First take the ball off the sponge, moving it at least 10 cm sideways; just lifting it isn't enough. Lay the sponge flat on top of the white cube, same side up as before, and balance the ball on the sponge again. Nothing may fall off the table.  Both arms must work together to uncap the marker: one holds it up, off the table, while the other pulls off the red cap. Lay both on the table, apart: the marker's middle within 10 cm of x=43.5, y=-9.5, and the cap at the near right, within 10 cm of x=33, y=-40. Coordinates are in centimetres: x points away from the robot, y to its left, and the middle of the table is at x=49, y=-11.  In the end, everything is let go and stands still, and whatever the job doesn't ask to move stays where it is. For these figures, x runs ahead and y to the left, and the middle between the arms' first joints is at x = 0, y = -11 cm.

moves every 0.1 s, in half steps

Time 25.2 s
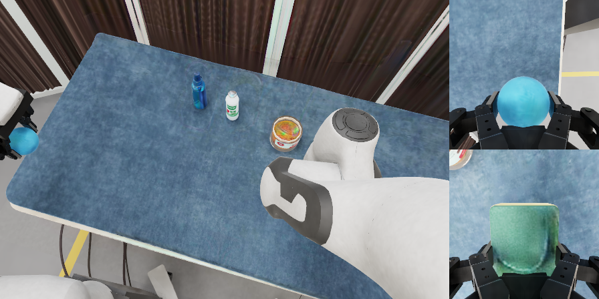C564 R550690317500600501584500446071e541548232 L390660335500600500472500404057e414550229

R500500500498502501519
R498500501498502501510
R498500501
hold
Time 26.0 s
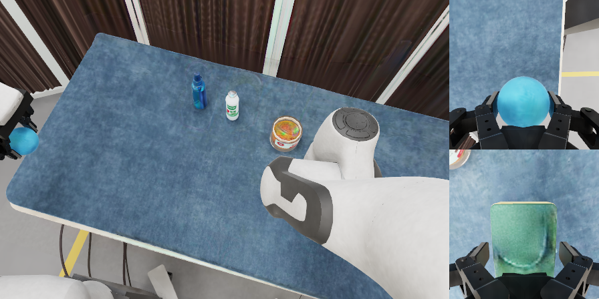C564 R550690317500600500584500446085e541548232 L390660336500600500472500404057e414550228

hold
R502474501500502500500 L530502496
R505446503500506500500 L560502494
R507436502500506500500 L573504492
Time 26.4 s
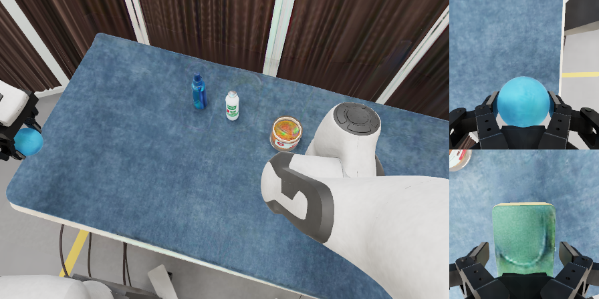C564 R550687317500600499583499445085e540548230 L394661335500600500471499404057e414550228

R525430508502516499500 L587502491
R542434511502524501500 L594502488
R556440516502530501500 L601502489
R551456513501526502500 L582502490
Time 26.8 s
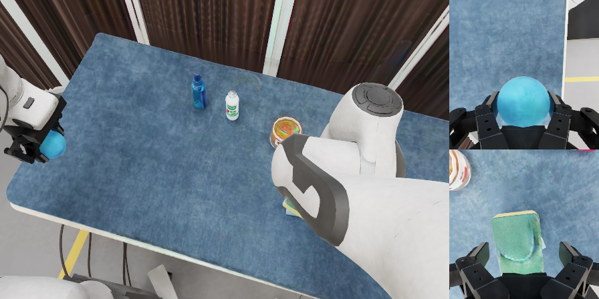C564 R556677319501600499577499436085e539547225 L406661334499600500470499404057e415551225

R554466516501526502500 L582502490
R559472519501528502500 L586502489
R567474523501532502500 L596502488
R557482519501526502500 L580502490
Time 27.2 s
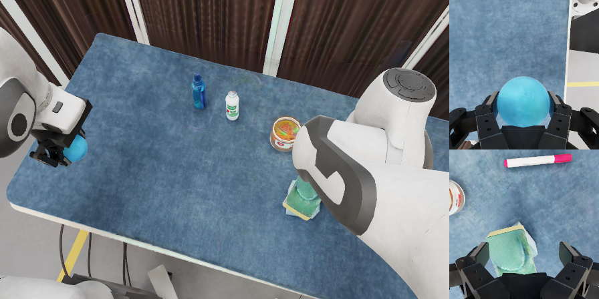C564 R565672322501600500567500425085e540547224 L418662332499600500471499404057e415552223

R561486525500526500500 L582502490
R564492528498526501500 L586502489
R573492532498530501500 L596502488
R563496526498524501500 L580502490
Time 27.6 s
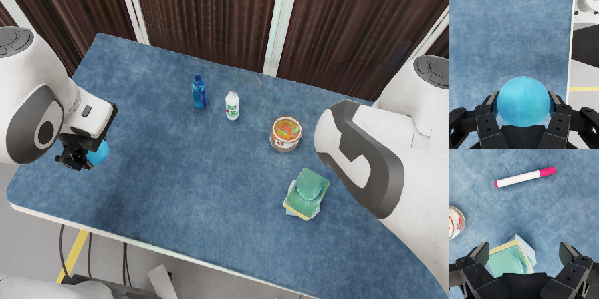C564 R573669325500600501555501417085e542547226 L430663331499600500471500404057e414552222

R568496527498524501500 L583502492
R570496528498526499500 L587502491
R575492531498528499500 L597504490
R564496528498522499500 L581504492
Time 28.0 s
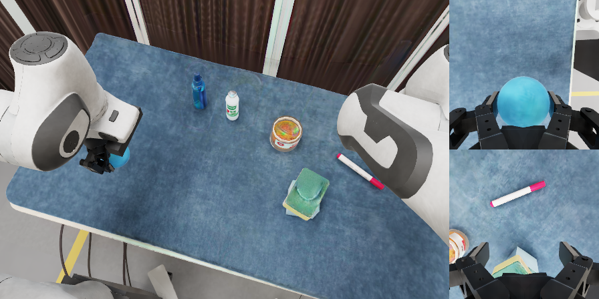C564 R581667328500600501544501410085e544548229 L440663329500600501471501404057e414552223

R566496527498522499500 L585506493
R568496529498524499500 L590508494
R575494531498528499500 L602508494
R563496526498522499500 L587506499
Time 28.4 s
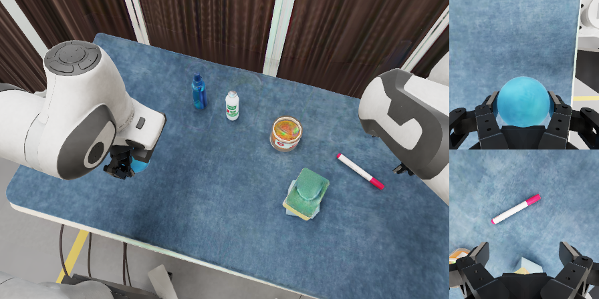C564 R591664332499600501531501405085e548549233 L453664327500600502471502404057e414551224

R566496527498522499500 L591506500
R568496527498524499500 L596504500
R575494529498526499500 L608506499
R563498524498520499500 L589504500
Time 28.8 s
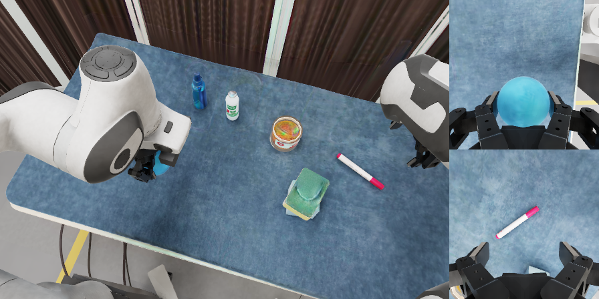C564 R600662335499600501518501402085e551551237 L464664326499600502471502404057e416550228

R563498526498520499500 L593506499
R561498527498520499500 L599506497496498499490
R566496529498524499500 L611506496
R554498524498518499500 L593506497494498500490
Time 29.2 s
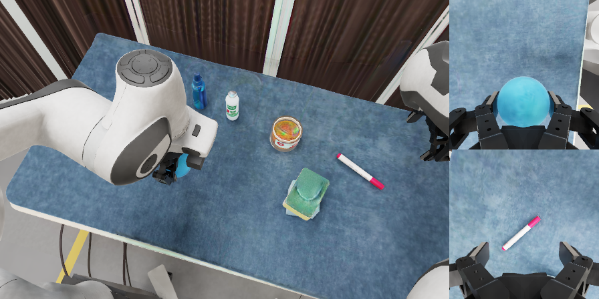C564 R608660338499600501507501400085e554552240 L476664324499600503471502404057e419548233

R538502518498510499500 L596508496494498500490
R522508513 L601508497493498498490
R512508507 L612508494495498497490
R509508504 L594508495495498497490
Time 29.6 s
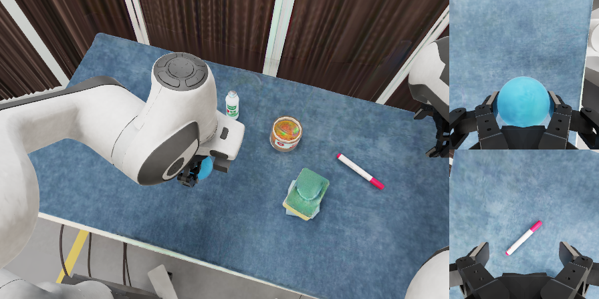C564 R610660339499600500504501400085e555553242 L487665323500600502471502404057e422547239

R509508504 L598508494494498500490
R509506504 L600508495494498500490
R507504502 L612508494
R504502501 L592508495
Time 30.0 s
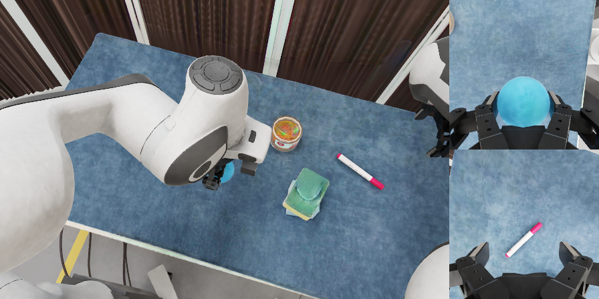C564 R611660339500600500504500400085e556554243 L499665322500600501472501404057e426547245

L595510497
L597512498
L607512497
L589510498
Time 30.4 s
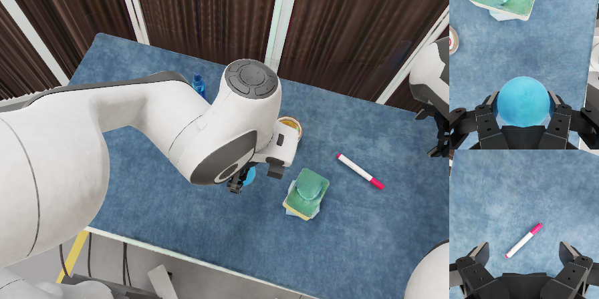C564 R612661340500600500504500400085e556554243 L510666320501600501472501404057e430547251

L593510497
L597512498
L607512497
L617514495
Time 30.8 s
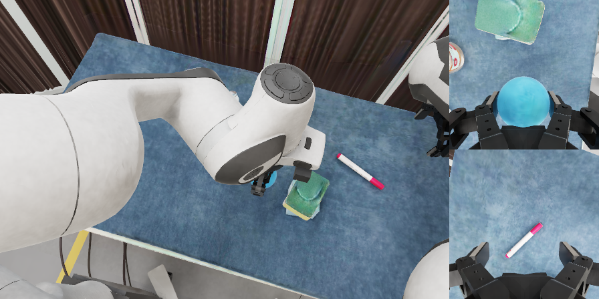C564 R611661340500600500504500400085e556554243 L522666319501600501471502404057e435548258

L621516494
L617518495
L614526493495498504490
L607534495495498505490
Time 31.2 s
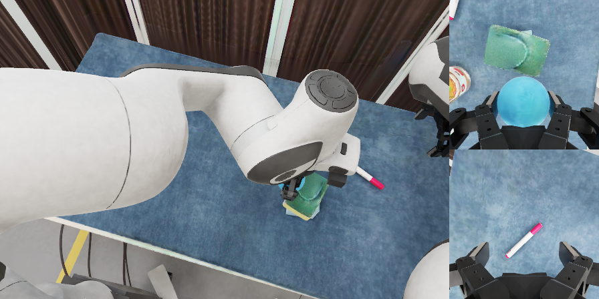C564 R612661340500600500504500400085e556554243 L537668317503600501471502404057e441551267

L596536496495498505490
L576532498496498507490
L554540502498498507490
L535542505498498507490
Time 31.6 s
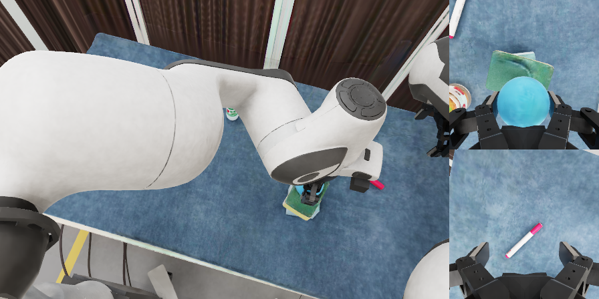C564 R612661340500600500504500400085e556554243 L547672316502600500471501404057e447555274

L522544506500498506490
L519542507
L519536507
L521532507
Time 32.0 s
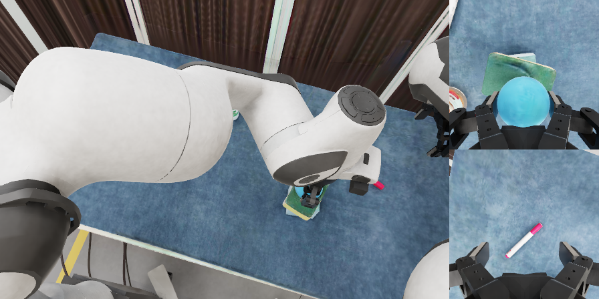C564 R612661340500600500504500400085e556554243 L547676316501600499471499404057e450557277

L521530507
L521530507
L521532507
L521526507
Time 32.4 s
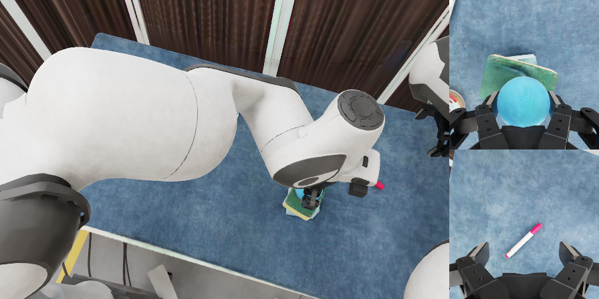C564 R611660340500600500504500400085e556554243 L548679316501600499471499404057e451558279

L519522507
L517516508
L517512508
L515512508
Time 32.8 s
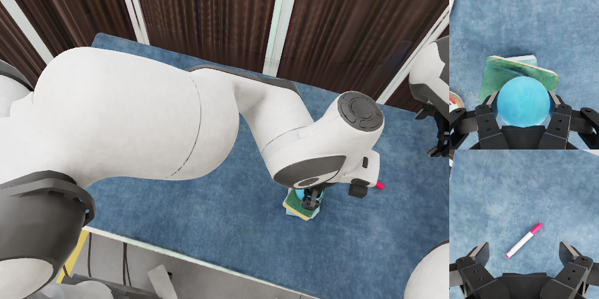C564 R611660340500600500504500400085e556554243 L548680316501600499471499404057e452559279

L515512508
L514512505
L509510502
L504506501
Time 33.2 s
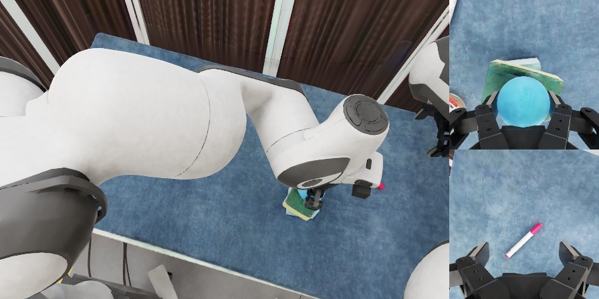C564 R611660340500600500504500400085e556554243 L550682316500600500472500404057e453560280

hold
L496496501
L496496501
L496496499
L496496499
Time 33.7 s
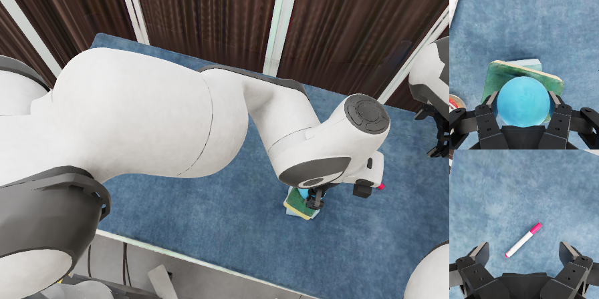C564 R611660339500600500504500400085e556554243 L551682317500600500472500404057e454560281

L496498499
L496498499
L496498499
L496498499
L498498499
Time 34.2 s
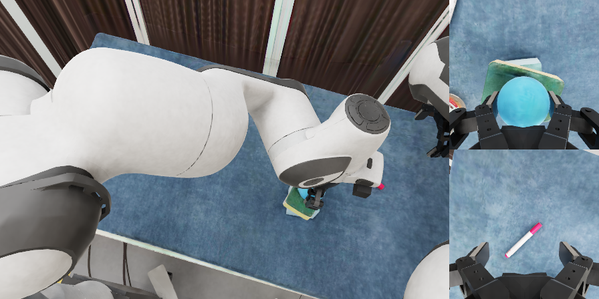C564 R611660339500600500504500400085e556553243 L550682317500600500472500404057e454560281

L498498499500500500521
L498496499500500500521
L498496499500500500521
L498496499500500500514
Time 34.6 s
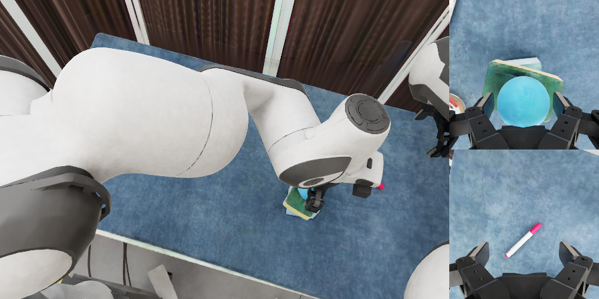C564 R611660339500600500504500400085e556553243 L550682317500600500472500404075e454560281

L498496499500500500505
hold
hold
hold
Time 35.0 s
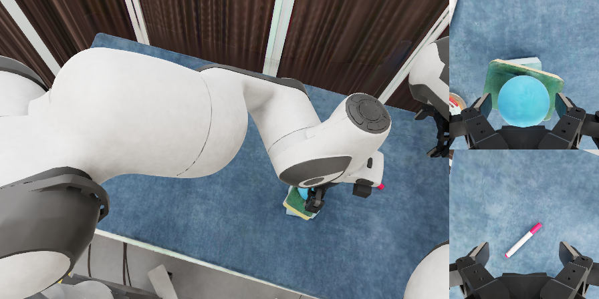C564 R611660339500600500504500400085e556553243 L550681317500600500472500404078e453560280

hold
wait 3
R493514498503514503500 L499472498
R486528495506528507500 L499442498
R484532494506530507500 L499432498
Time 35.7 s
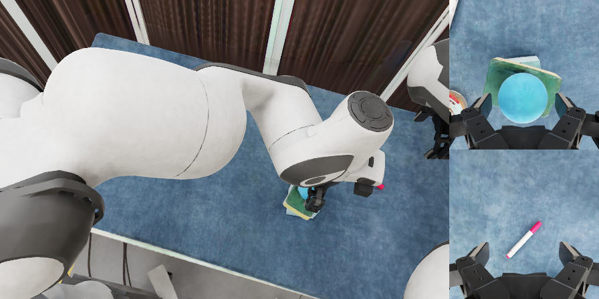C564 R611662339499600500499500400085e556553243 L550680317499600500472500404078e453559280

R482534495508530508500 L498414501
R481532497509532510500 L492408502
R481532497509534510500 L488402503498504499500
R487522497508526508500 L492428502
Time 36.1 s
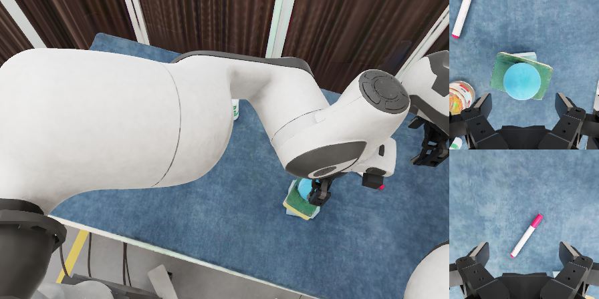C564 R608667338496600502483501401085e556553243 L549667317499600501473501404078e448555274

R487524497508526508500 L474436503497506497500
R487526497509530510500 L457442504495506497500
R484528496509532510500 L443442505496508499500
R484532494510534512500 L422456505498508499500
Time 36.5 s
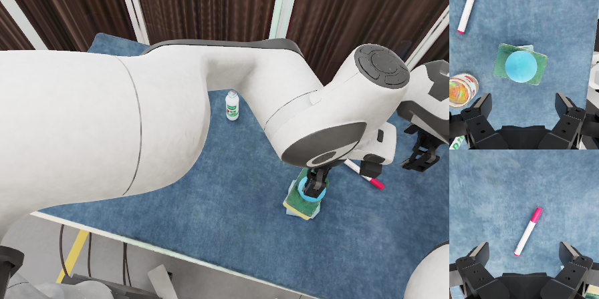C564 R605672337492600505468503405085e556553243 L543656318499600500471500404078e443552267

R484534494508536512500 L410468504499508498500
R486532495507534510500 L405482501499506498500
R489532497507536510500 L399494501499506498500
R489534497508536512500 L395498504501506498500
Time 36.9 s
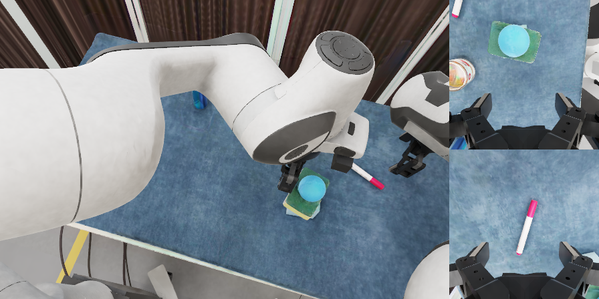C564 R602676335489599509454502411085e556553243 L532653318499600499469499405078e437549260

R491532498507532510500 L408500505501506498500
R491536498505534511500 L421512505501506496500
R494538502505534511500 L437520505503506495500
R497536503505530511500 L452524505502504493500
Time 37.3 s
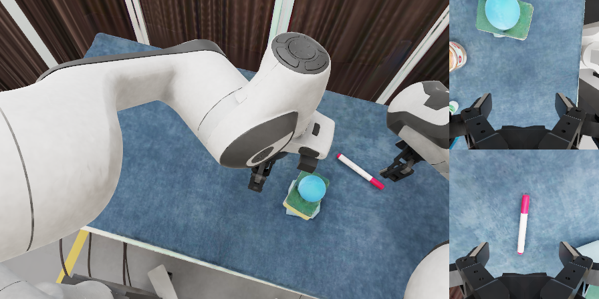C564 R599680334484598513439501421085e556554243 L518654319497600499467498406078e431547252

R500540506504522507500 L472518504502504493500
R502540508504514505500 L488510503502504493500
R505540509503510503500 L500502506502502493500
R505536511503508503500 L506500507502502493500
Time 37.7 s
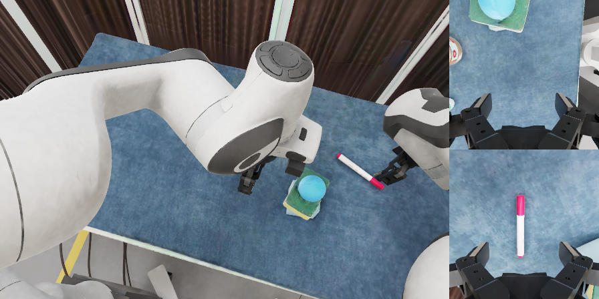C564 R599685333483598514433499425085e557554245 L514656318497600499466498406078e430547250

R503532512503506503500 L508498506500502494500
R504530513504506501500 L508500506500502494500
R504530513504504501500 L506500507
R503530512 L502500506
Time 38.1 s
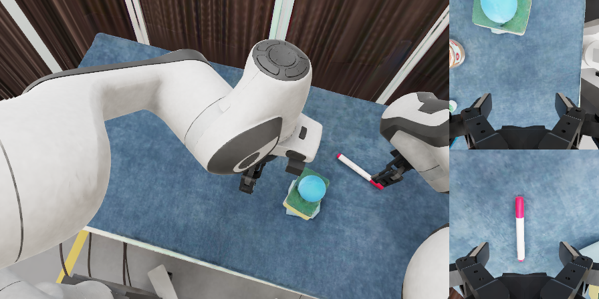C564 R599688333483597515432499427085e557555246 L515656319499600500465499406078e429547250

R503524512
R506518513
R506514513
R506510513
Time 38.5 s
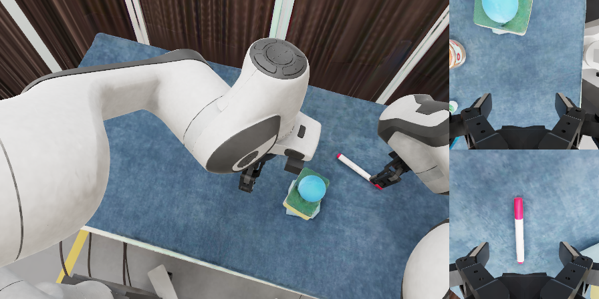C564 R598689333483597514431499427085e558556247 L515656319500600500465500406078e429547250

R506510513
R506510513
R505510511
R507508509
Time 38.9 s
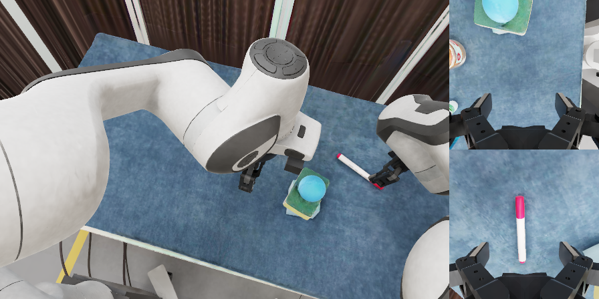C564 R598690333483597516431500428085e558556248 L515656319500600500465500406078e429547250

R506504507
R506500507
R505498505
R503498503
